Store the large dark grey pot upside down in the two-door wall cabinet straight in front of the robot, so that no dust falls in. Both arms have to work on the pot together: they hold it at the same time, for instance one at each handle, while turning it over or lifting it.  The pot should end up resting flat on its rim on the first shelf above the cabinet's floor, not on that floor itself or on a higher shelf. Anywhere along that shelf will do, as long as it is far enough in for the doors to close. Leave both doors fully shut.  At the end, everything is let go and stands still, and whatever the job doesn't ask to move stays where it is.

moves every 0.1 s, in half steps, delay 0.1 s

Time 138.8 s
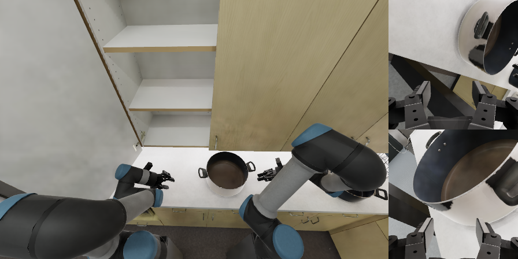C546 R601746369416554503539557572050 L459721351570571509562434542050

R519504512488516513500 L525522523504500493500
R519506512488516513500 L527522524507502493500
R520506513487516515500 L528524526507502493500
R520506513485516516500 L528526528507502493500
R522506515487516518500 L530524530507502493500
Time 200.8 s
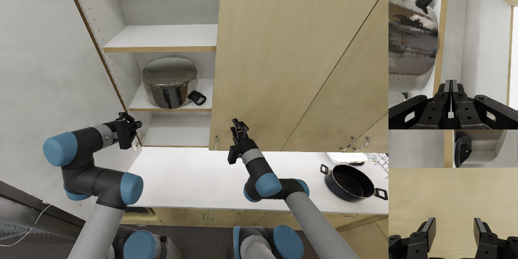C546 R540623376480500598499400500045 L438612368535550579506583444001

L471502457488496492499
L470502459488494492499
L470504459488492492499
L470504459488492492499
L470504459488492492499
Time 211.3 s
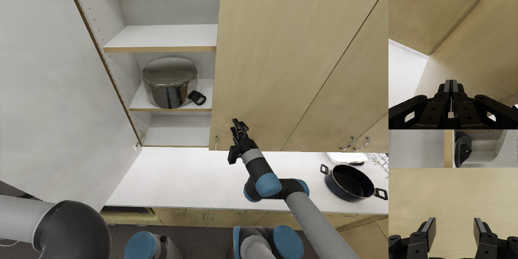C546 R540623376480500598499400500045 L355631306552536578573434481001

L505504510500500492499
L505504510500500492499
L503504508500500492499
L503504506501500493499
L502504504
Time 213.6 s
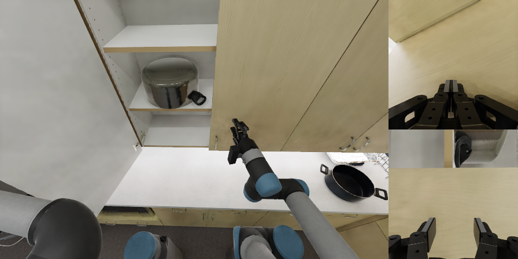C546 R540623376480500598499400500045 L366634310564515576539409485001

L549498488492492476499
L549498485493492478499
L549498485493490478499
L545498487493492480499
L545498487494492483499
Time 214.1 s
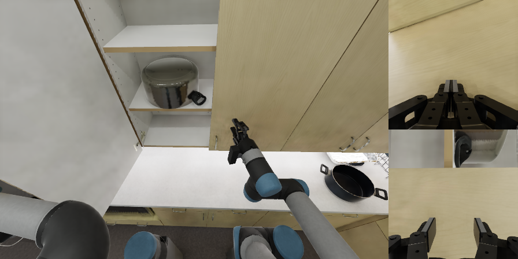C546 R540623376480500598499400500045 L373635309563510577527404490001

L545498487494492486499
L546498488494490489499
L549498488494490489499
L549498488494490489499
L549498488494490489499
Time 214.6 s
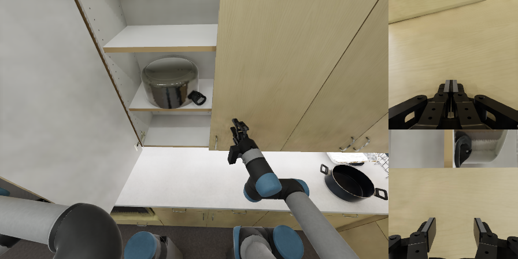C546 R540623376480500598499400500045 L380635307560508580520402494001

L549498488494490489499
L546498488494492492499
L548498489494494495499
L548498492494496497499
L549498494494498497499
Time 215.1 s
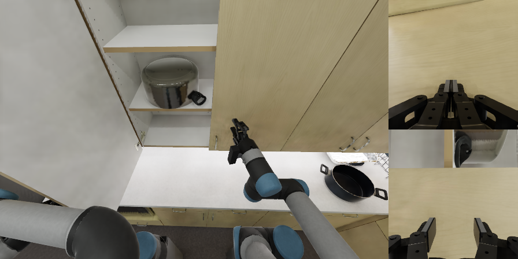C546 R540623376480500598499400500045 L387635306557507582515401498001

L549498494494498497499
L551500495
L551500495494498500499
L551500495
L552500493494500500499
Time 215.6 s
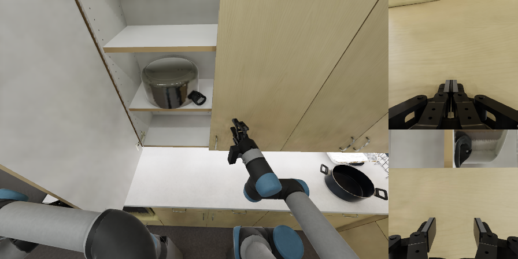C546 R540623376480500598499400500045 L394635305556508582513401501001

L539500495
L540500498494504503499
L543500501495506506499
L545500504495508506499
L548500503493510507499
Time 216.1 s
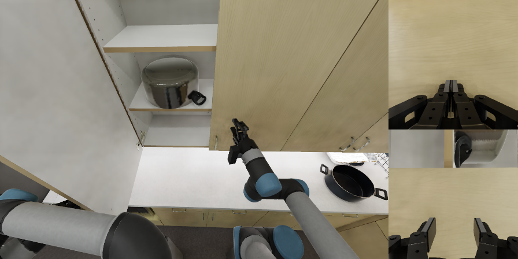C546 R540623376480500598499400500045 L400635305557511582514401504001

L551502503493512507499
L553502505493512507499
L553502505495512509499
L548502503495512509499
L547502508495514509499
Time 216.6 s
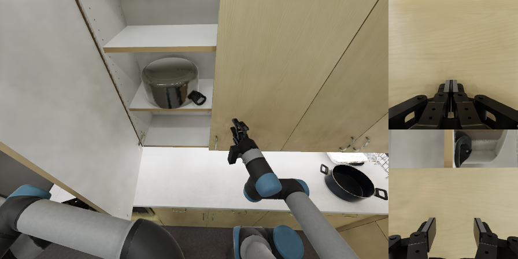C546 R540623376480500598499400500045 L408636306560515578517402506001

L547502511495518509499
L547502513495520509499
L549502515496522510499
L549502515495522512499
L543502512496520510499
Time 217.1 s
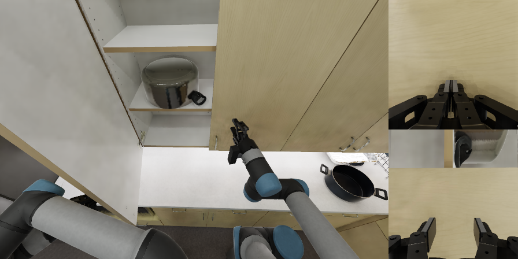C546 R540623376480500598499400500045 L414636307567520572521403507001

L542500514496522510499
L540500515496524510499
L542500519496526510499
L543500521496528510499
L539502519496524510499
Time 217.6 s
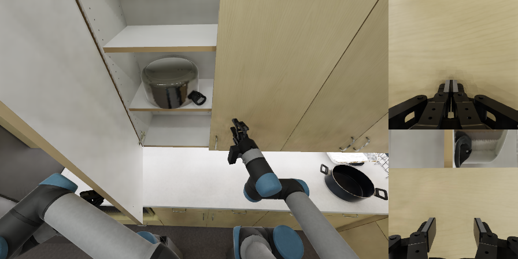C546 R540623376480500598499400500045 L421636310574524563527404506001

L538500521499524510499
L538500524499526510499
L539500525499526510499
L538500527499528510499
L535500524499524510499
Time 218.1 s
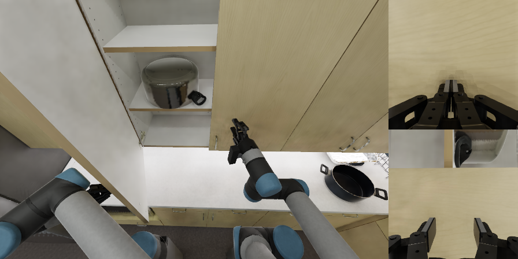C546 R540623376480500598499400500045 L426637314580529552532405503001

L534500525500524508499
L534498525500524508499
L534498528500524508499
L535498530502526510499
L535498532502526510499
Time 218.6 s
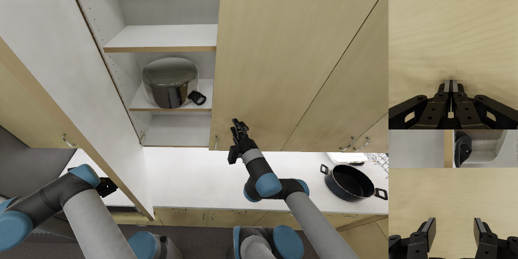C546 R540623376480500598499400500045 L431637318585532541536407499001

L534498534502524510499
L534498534502524510499
L533498535502522510499
L533498535502522510499
L533498535502520510499
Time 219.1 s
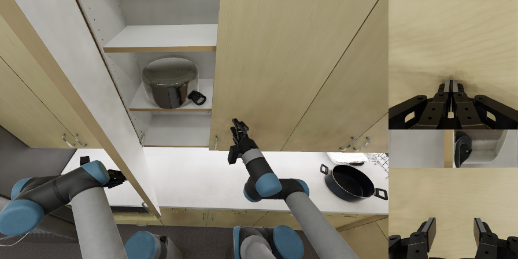C546 R540623376480500598499400500045 L437637323588536530540408494001

L531498537503520508499
L525500529503516508499
L524500530503514508499
L523500532503514508499
L524500536505512510499
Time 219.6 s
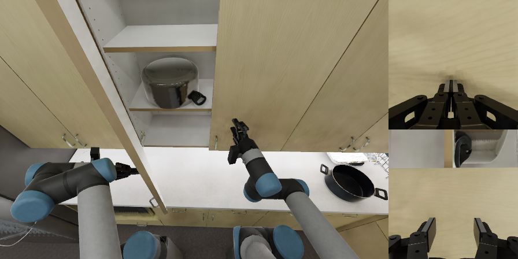C546 R540623376480500598499400500045 L441636328589539522543410489001

L524500539506512508499
L526500540506512508499
L525500541506512508499
L525500541505512510499
L523500537505512510499
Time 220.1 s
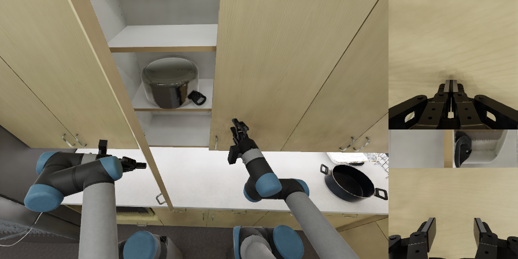C546 R540623376480500598499400500045 L445636334589542518545412484001

L522498539506510508499
L523498540508508510499
L522496541508508510499
L522496544508506510499
L522496544508506510499
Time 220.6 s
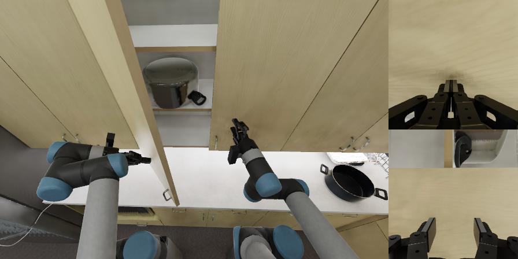C546 R540623376480500598499400500045 L448637340588546514548415479001

L522496544509506508499
L522496544510506509499
L519496539509504508499
L517496540509502508499
L517496540509500508499
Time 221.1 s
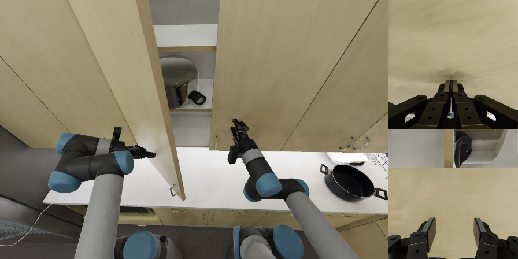C546 R540623376480500598499400500045 L452637346586549513551418474001

L518496543510500509499
L516496545510500509499
L518496546510500509499
L518496546510500509499
L516496547513498509499
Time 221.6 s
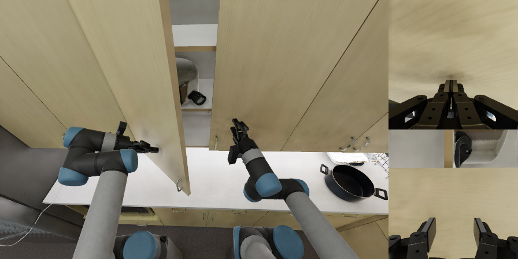C546 R540623376480500598499400500045 L454636352584552515554421470001

L515494540512498508499
L515494540512498508499
L513494542512496508499
L513496545512496508499
L512496546513494506499
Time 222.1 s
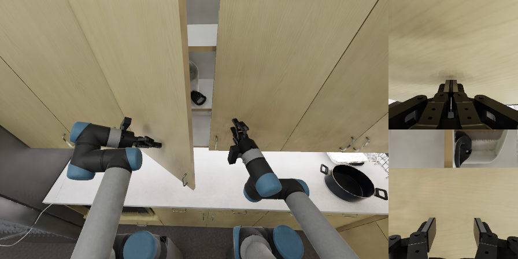C546 R540623376480500598499400500045 L457636358582554519557425467001

L513496548513494506499
L513496548513494506499
L515494549513494506499
L512496543512494508499
L510496542512492508499
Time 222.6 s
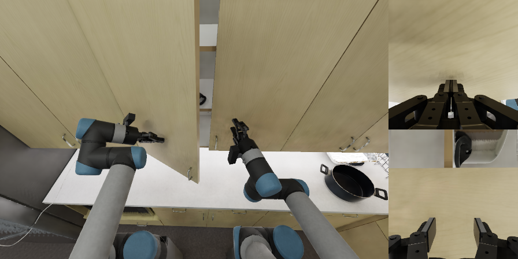C546 R540623376480500598499400500045 L459636365579556524561429464001

L509494543513492506499
L509494546513490506499
L509494549514490505499
L511494550514490505499
L511494550514488505499
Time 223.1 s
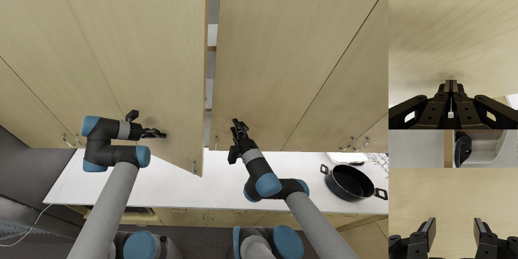C546 R540623376480500598499400500045 L461635372576557531564434462001

L511494550514488505499
L509494549512488505499
L509494549512488505499
L506494549512488505499
L506494549511488502499
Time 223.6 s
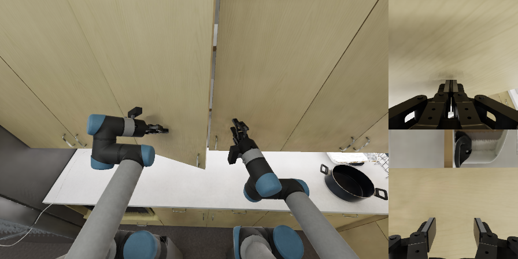C546 R540623376480500598499400500045 L462635379573556538568438462001

L506492549511488502499
L506492546511488502499
L506492544511490502499
L505492539509490502499
L504492537509490502499
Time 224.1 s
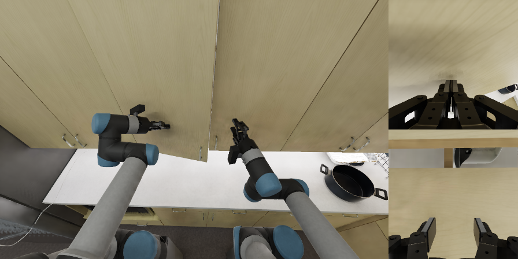C546 R540623376480500598499400500045 L464635386570555545571441462001

L503492532507492501499
L503490530507492501499
L501490528507492501499
L502490524507494501499
L501488523507494501499
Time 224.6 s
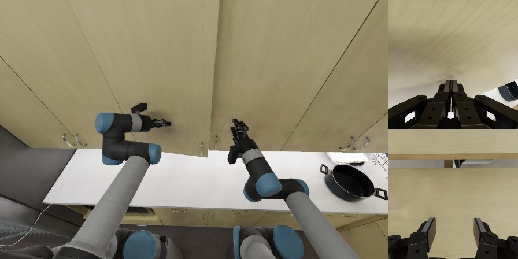C546 R540623376480500598499400500045 L464635391568555550573443464001

L502488521507492501499
L501488520507492501499
L502488518507492501499
L501490517507492501499
L502492515506492500499
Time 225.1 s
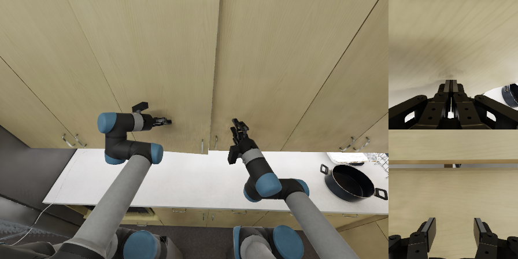C546 R540623376480500598499400500045 L465634393565554553575444464001

L501494514506492500499
L501494511506494500499
L501494511503496500499
L499496510
L499496510
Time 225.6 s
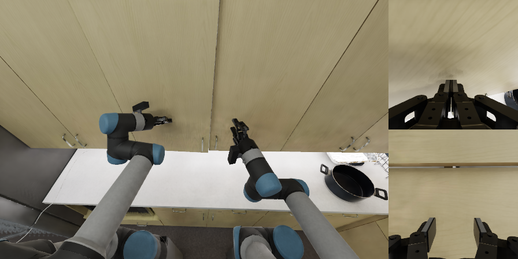C546 R540623376480500598499400500045 L465634395564552556576445465001

L499494510
L499492510
L498492509
L498492509
L498490509
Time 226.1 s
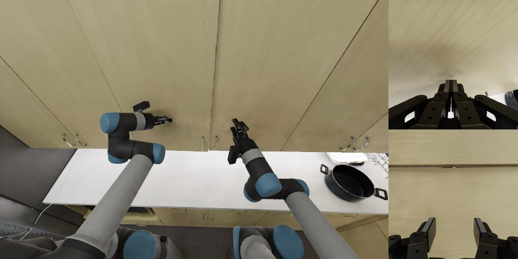C546 R540623376480500598499400500045 L465635396564553556576445466001

L498490511
L498490509
L498490509
L498490509
L497488506
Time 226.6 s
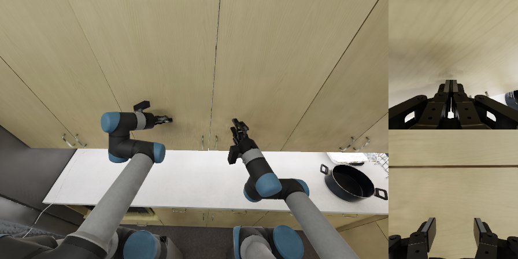C546 R540623376480500598499400500045 L466635397564553556576445466001

L497488506
L497488503
L497490503
L497490503
L497490503
L497490503
L497490503
L497490503
L497490503
L497490503
L497490503
L497490503
R500500500500502500540 L497490492
R500500500500502500540 L495490479
R500500500500502500540 L496490466
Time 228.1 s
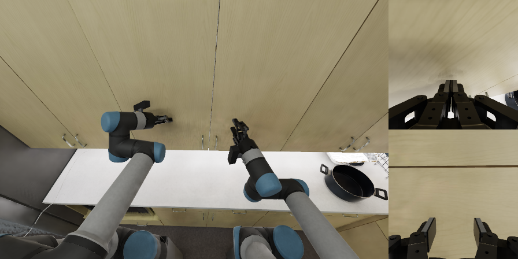C546 R540623376480500598499400500045 L466635397564553556576445466001

R500498500500500500540 L495492458
R500498500500500500525 L496496453
R500498500500500500510 L496496453
L495498455
L497498465
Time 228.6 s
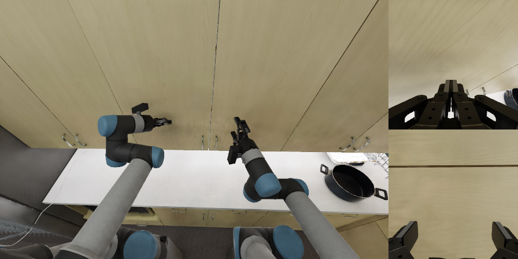C546 R540623376481500598499400500085 L465634392564552557576445465001

L497500468500498500540
L496500469500498500540
L497500470500498500540
L497500470500498500540
L499500472500500500540
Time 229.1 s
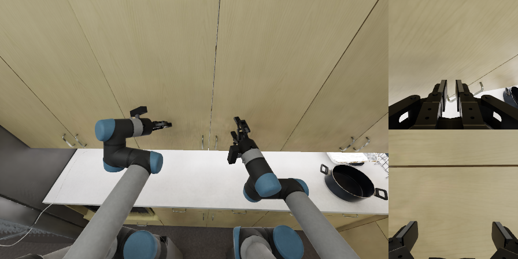C546 R540623376481500598499400500085 L465634387563552557576445466019

L497500473500500500540
L498500476500500500540
L498500479500500500540
L498500482500500500536
L498500482500500500522
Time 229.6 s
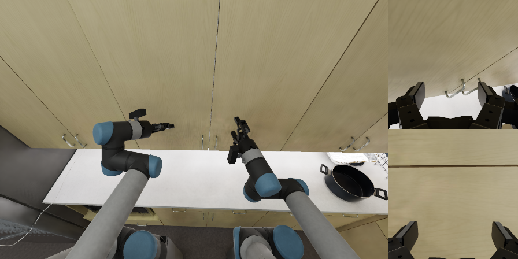C546 R540623376481500598499400500085 L465634383564552557576445466070

L498500485500498500507
L498500485
L499500486
L498500487
L498500487
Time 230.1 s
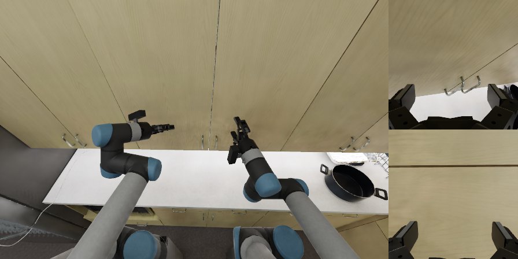C546 R540623376481500598499400500085 L465634381563552557576445466084

L497500489
L498500490
L498500490
L498500490
L498500490
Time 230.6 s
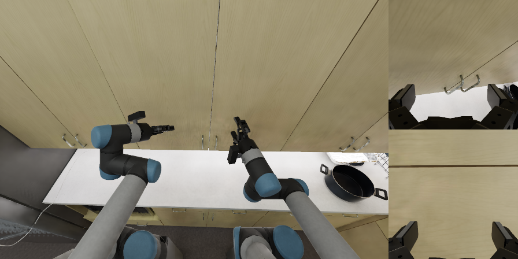C546 R540623376481500598499400500085 L464634380563552557576445466084

L498500490
L499500489
L499500489
L498500490
L498500493
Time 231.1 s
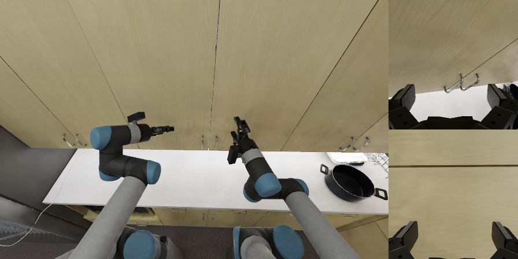C546 R540623376481500598499400500085 L464633378563552557576445466084

L498500496
hold
hold
hold
hold
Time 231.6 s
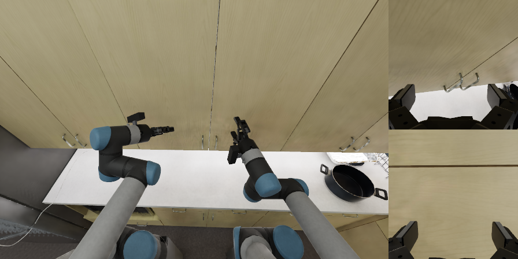C546 R540623376481500598499400500085 L464633378563552557576445466084

hold
hold
hold
hold
hold
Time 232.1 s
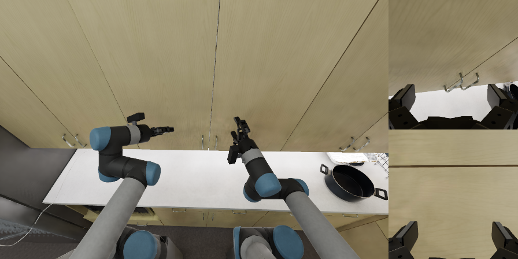C546 R540623376481500598499400500085 L464633378563552557576445466084

hold
hold
hold
hold
hold
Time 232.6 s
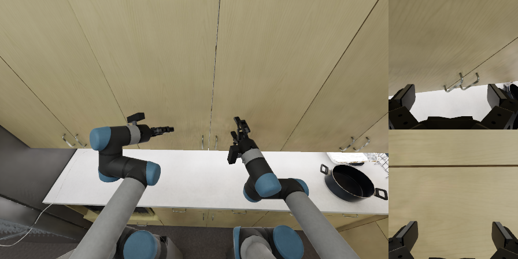C546 R540623376481500598499400500085 L464633378563552557576445466084

done
